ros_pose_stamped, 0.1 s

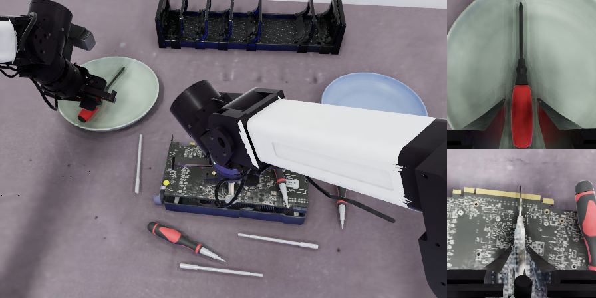R 333 -13 52, 41 3 -91, 8 -100 0, 11. L 479 271 32, 40 -11 -91, -28 -96 -1, 32. Camera -38 -41 621, 59 7 -81, 11 -99 0
right_pose: {position: {x: 0.3332, y: -0.0127, z: 0.0520}, orientation: {x: -0.977, y: -0.039, z: -0.209, w: 0.009}}
right_gripper: {position: 0.0110}
left_pose: {position: {x: 0.4786, y: 0.2707, z: 0.0317}, orientation: {x: 0.968, y: -0.139, z: 0.209, w: 0.027}}
left_gripper: {position: 0.0322}

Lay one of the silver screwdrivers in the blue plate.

right_pose: {position: {x: 0.3358, y: -0.0205, z: 0.0709}, orientation: {x: -0.977, y: -0.038, z: -0.208, w: 0.008}}
right_gripper: {position: 0.0000}
left_pose: {position: {x: 0.4743, y: 0.2666, z: 0.0566}, orientation: {x: 0.969, y: -0.134, z: 0.205, w: 0.027}}
left_gripper: {position: 0.0326}
